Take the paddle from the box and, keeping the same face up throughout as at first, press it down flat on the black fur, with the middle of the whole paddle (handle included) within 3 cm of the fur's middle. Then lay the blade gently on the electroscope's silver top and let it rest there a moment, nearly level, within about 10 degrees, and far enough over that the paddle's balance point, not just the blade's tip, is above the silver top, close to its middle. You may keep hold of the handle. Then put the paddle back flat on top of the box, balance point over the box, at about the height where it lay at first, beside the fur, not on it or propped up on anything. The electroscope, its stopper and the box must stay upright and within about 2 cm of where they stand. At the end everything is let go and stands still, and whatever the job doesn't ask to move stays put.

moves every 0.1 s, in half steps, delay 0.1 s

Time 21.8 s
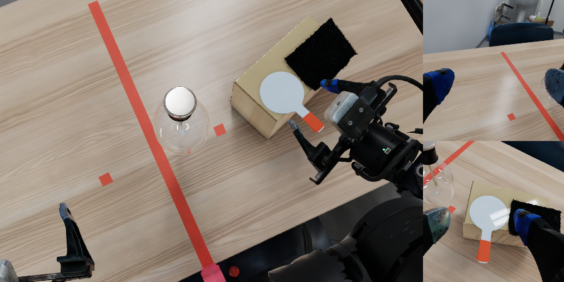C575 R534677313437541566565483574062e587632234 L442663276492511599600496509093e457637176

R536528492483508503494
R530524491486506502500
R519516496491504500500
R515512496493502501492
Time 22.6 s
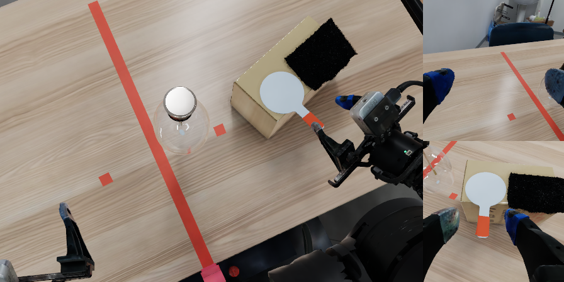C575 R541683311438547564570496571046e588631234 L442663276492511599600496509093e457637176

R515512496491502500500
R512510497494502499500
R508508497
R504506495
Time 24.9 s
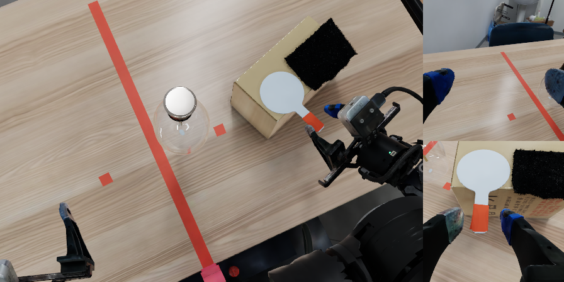C575 R540696313439549562571500570037e585638238 L442663276492511599600496509093e457637176

R497512501499502502493
R500508500500502500493
R499508497500500500467
R500504500500500500470
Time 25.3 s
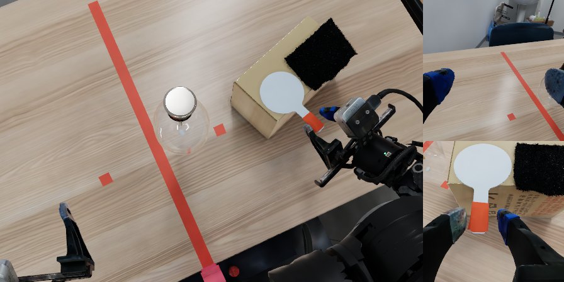C575 R539698313439549562572501570023e584640239 L442663276492511599600496509093e457637176

R500504500500500500485
R501504498498500499486
R499504497498500499486
R499502497500500500486
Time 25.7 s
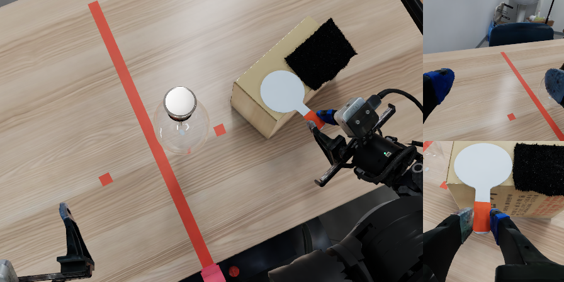C575 R540698314439548563572500570015e584640239 L442663276492511599600496509093e457637176

R501490498
R501480498
R502474496
R502472496
R502484496
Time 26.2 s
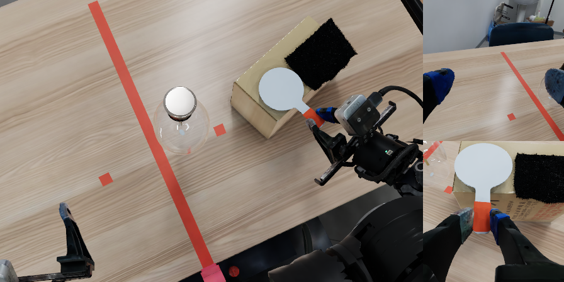C575 R539694313438548562571501570015e585639238 L442663276492511599600496509093e457637176

R503496497
R505504498
R503504499
R503504499
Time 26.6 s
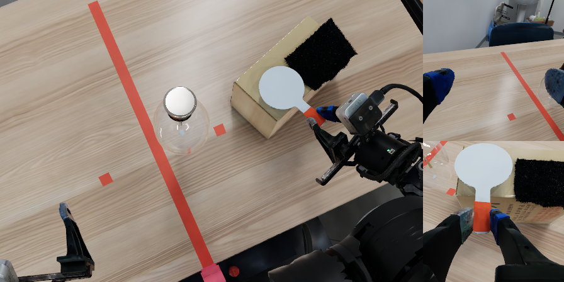C575 R539692313438548562571501570015e586638238 L442663276492511599600496509093e457637176

R503502499
R503502499
R503504499
R503504499
R503504499
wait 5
R515498515
R528498530499502497490
R541496546
R545494557500502500490
R542494554
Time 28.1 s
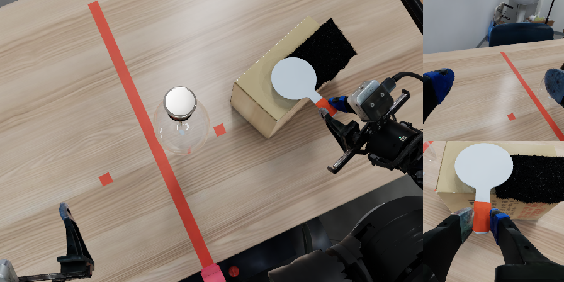C575 R545693318439550562572501570015e587637242 L442663276492511599600496509093e457637176

R534500546e511492544
R528506536501500498490e510492542
R523512528
R517506525
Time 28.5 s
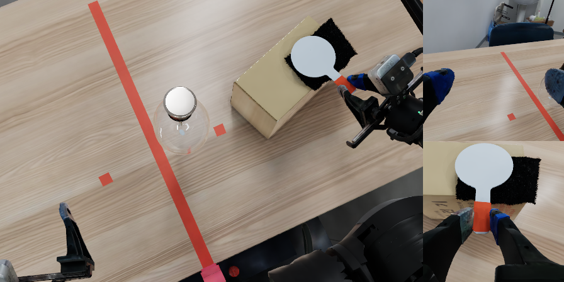C575 R552693326441551563573500569015e588636249 L442663276492511599600496509093e457637176

R513504521
R507506514500502500490e504494521
R501512507e504492519
R499514502
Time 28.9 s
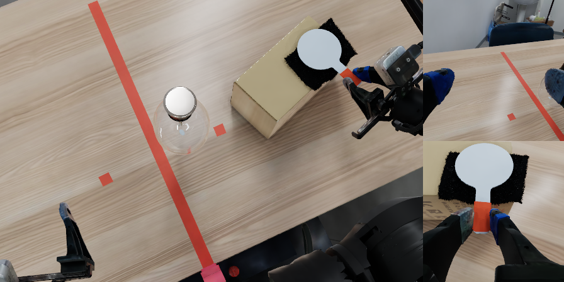C575 R554695330442551563573500568015e588637253 L442663276492511599600496509093e457637176

R499514502
R500512504
R499512502
R498508499
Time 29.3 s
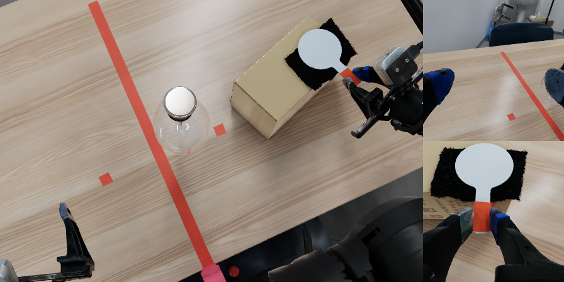C575 R555697331442551564574500568015e588637255 L442663276492511599600496509093e457637176

R497506497e503494508
R497504497e503494508
R500504496
R500504496
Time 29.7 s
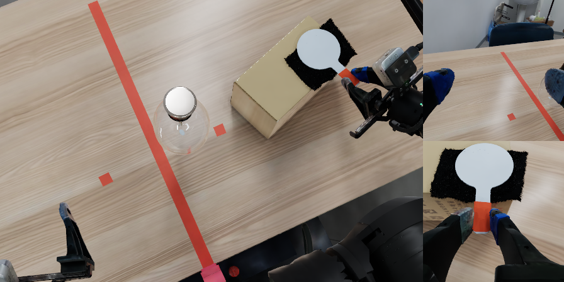C575 R555697331441550564574501567015e588637256 L442663276492511599600496509093e457637176

R499504497
R499504497
R500504496
R500504496
R499504497
R499504497
R499504497
R500504496
R500504496
R499504497
R499504497
R499504497
R493484495
R490464493
R465460485
R444466478
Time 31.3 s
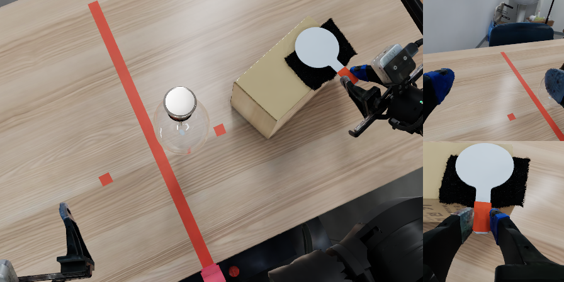C575 R553695331442551563574501568015e589635256 L442663276492511599600496509093e457637176

R439474475
R439478475
R434476477
R430476476499498502490
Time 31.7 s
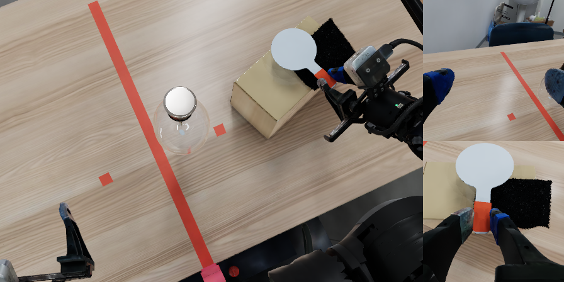C575 R541688327442552563573499568015e591632253 L442663276492511599600496509093e457637176

R430474476
R428476475
R427476477
R430474480500496504490
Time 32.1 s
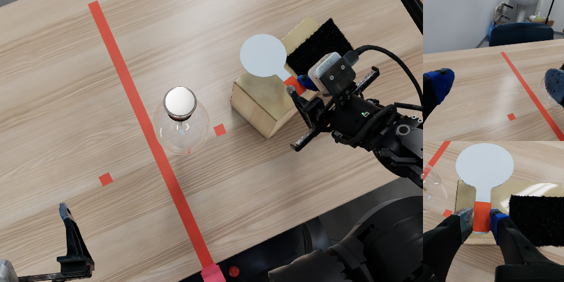C575 R529684322443553563574499568015e590634251 L442663276492511599600496509093e457637176

R439476484
R448480488
R458486490
R468488493
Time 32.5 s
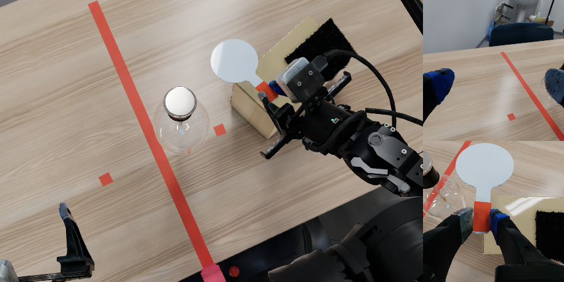C575 R519681319442553562573500569015e587638252 L442663276492511599600496509093e457637176

R475490493
R476490494
R478492495500500500490
R482492496
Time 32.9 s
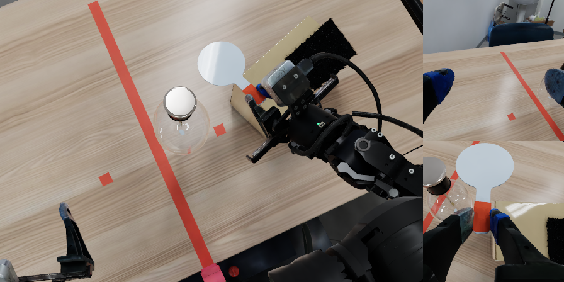C575 R514680318442553562573500569015e586640252 L442663276492511599600496509093e457637176

R482492496
R482492496
R484494497
R489494500
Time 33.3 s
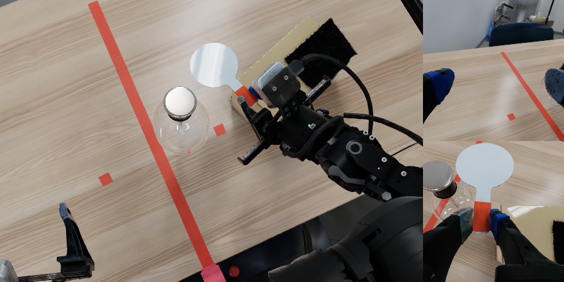C575 R511679317442553562573500569015e585642253 L442663276492511599600496509093e457637176

R494496499
R496498500
hold
hold
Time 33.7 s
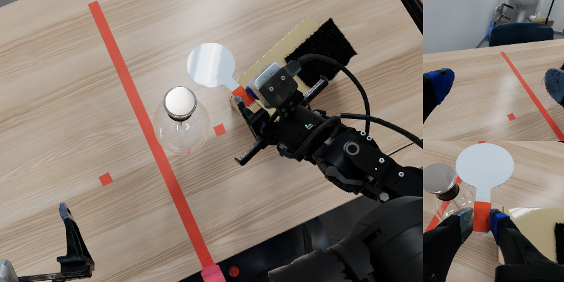C575 R511679317442553562572500569015e584642253 L442663276492511599600496509093e457637176

hold
hold
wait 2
R484500486
R466502474
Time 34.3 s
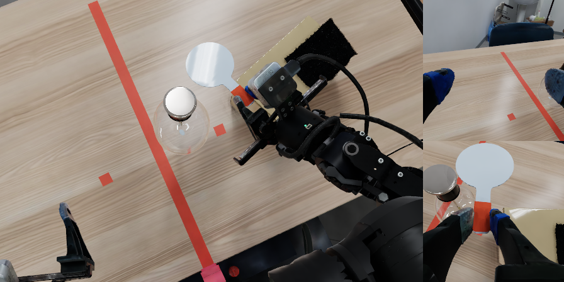C575 R510679317442553562573499569015e584643253 L442663276492511599600496509093e457637176

R451502463
R452500466
R458500471
R469500477
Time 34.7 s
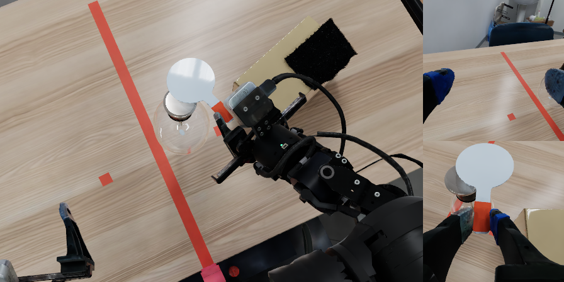C575 R502680311442553562573499569015e580647251 L442663276492511599600496509093e457637176

R479506484
R485512489
R490516493
R492514494
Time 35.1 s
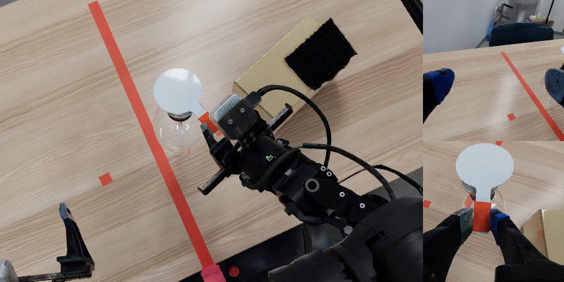C575 R498681307441553561572500569015e577650250 L442663276492511599600496509093e457637176

R495508498
R498508499
R499510502
R500512500
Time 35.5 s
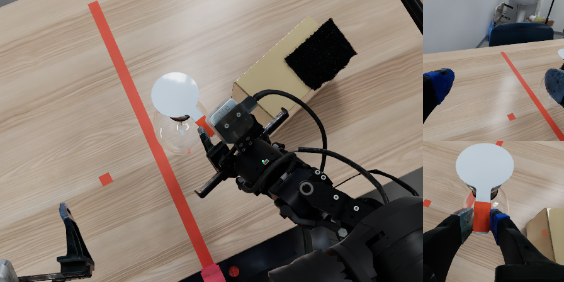C575 R497683307442553562573500569015e576650250 L442663276492511599600496509093e457637176

R498510499
R501508498
R501506498
R501506498
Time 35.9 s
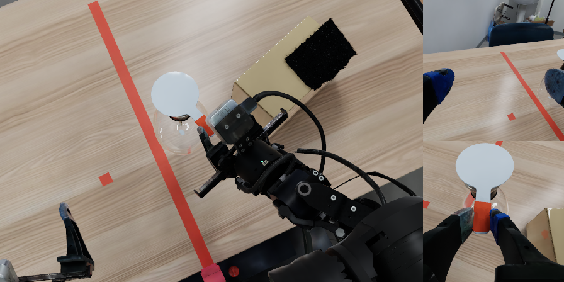C575 R497684307441552562573500568015e575651249 L442663276492511599600496509093e457637176

R502506496
R502506496
R502506496
R501506498
R501506498
R502506496
R502506496
R502506496
R501504498
R501504498
R501506498
R502506496
R502506496
R502506496
R502504496
R501504498
R501504498
R507486499
R512468499
R537468505
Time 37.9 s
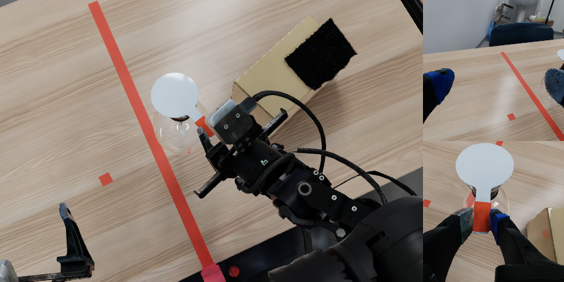C575 R497683307441553562572500569015e576650249 L442663276492511599600496509093e457637176

R565482511
R568496510
R567504508501498498490
R569508507
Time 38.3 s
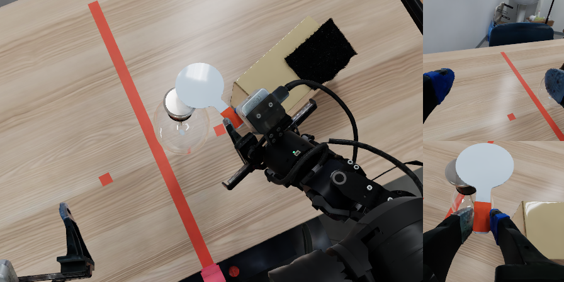C575 R507679309440551562572501569015e584642249 L442663276492511599600496509093e457637176

R575516509501500498490
R574524506
R574534506
R569536507499500497490
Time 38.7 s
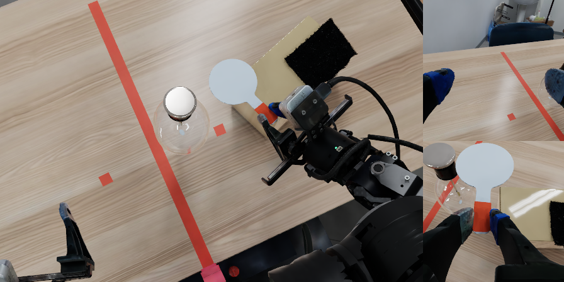C575 R519681311439550562572501570015e590634247 L442663276492511599600496509093e457637176

R567538508
R566542509500502500490
R558538508
R539542506
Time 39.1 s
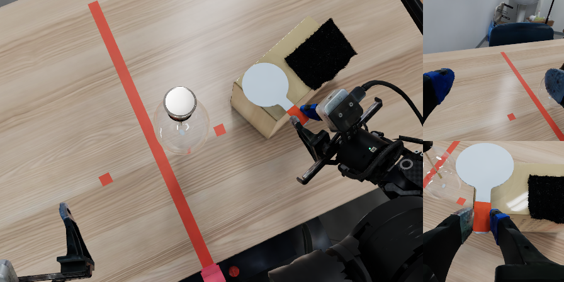C575 R533689313439550562572501570015e591630247 L442663276492511599600496509093e457637176

R522546505
R507536503
R501520503
R497506503
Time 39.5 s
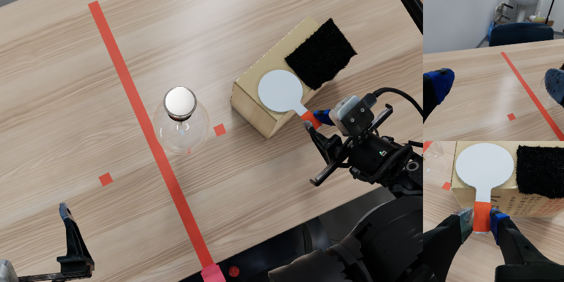C575 R538697313441551562573501569015e590633247 L442663276492511599600496509093e457637176

R497504501
R497502501502498501526
R497500501502498501526
R497498501502500501520
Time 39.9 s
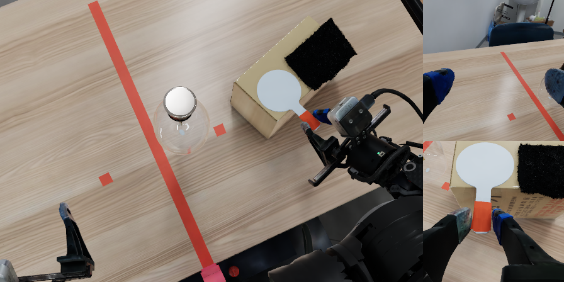C575 R538698314440550563572500569028e589634247 L442663276492511599600496509093e457637176

hold
hold
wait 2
R508484492499500502506
R515472485499500502506
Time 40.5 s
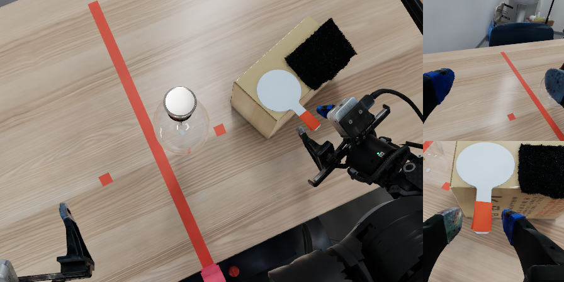C575 R537697313440550563572501569041e590634247 L442663276492511599600496509093e457637176

R526456476500498500513
R531446470499498497511
R529454469499500497512
R522464470499500497507
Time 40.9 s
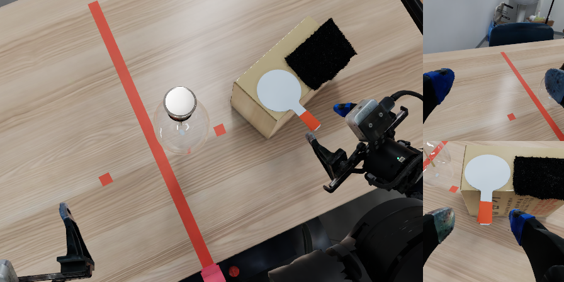C575 R541688309439548563572501569057e593625245 L442663276492511599600496509093e457637176

R514482482
R505494493e499494488
Re497504492
hold
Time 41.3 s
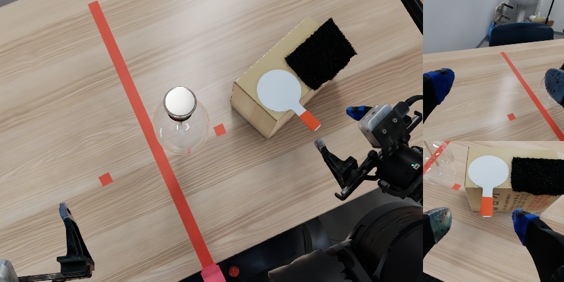C575 R544685306440549563572500569062e595620242 L442663276492511599600496509093e457637176

hold
hold
hold
hold
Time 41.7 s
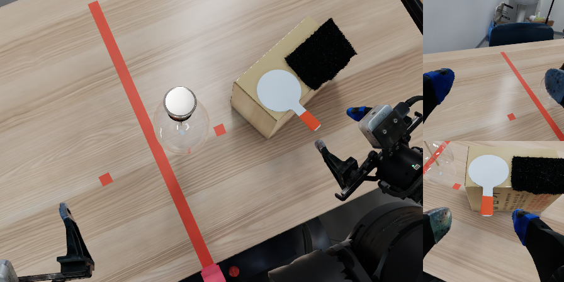C575 R544685306440549563573501569062e594620242 L442663276492511599600496509093e457637176

hold
hold
hold
hold
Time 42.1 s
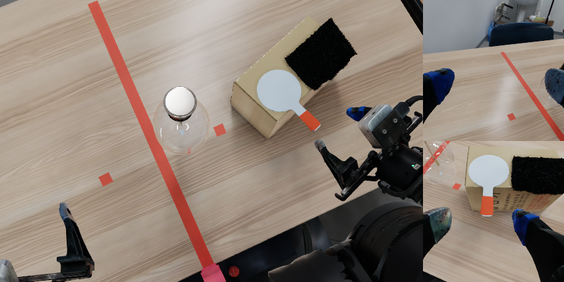C575 R544685306440549563572501569062e594620242 L442663276492511599600496509093e457637176

hold
hold
hold
hold
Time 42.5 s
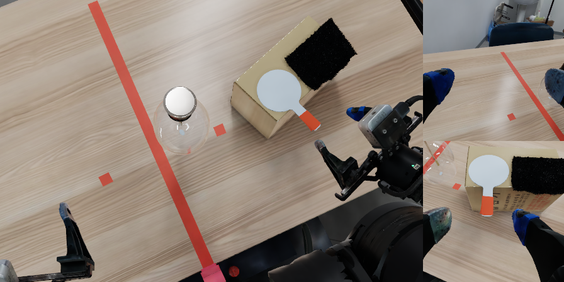C575 R544685306440549563572501569062e594620242 L442663276492511599600496509093e457637176

done
